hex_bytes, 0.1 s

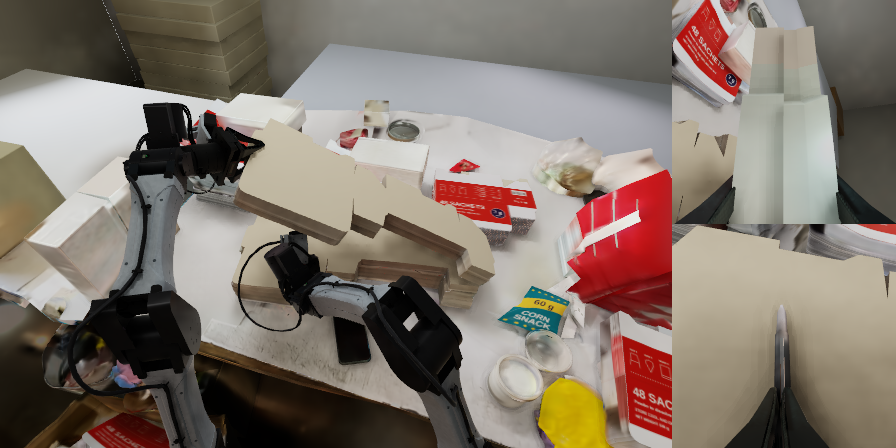R -95 711 529, -10 54 84, 99 -4 15, 5. L -172 423 599, 66 34 67, 45 -89 1, 45. Camera 817, 0 73 68, 100 0 0

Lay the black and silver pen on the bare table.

80A7FC8007FA801809FFF800800800800800800FCF
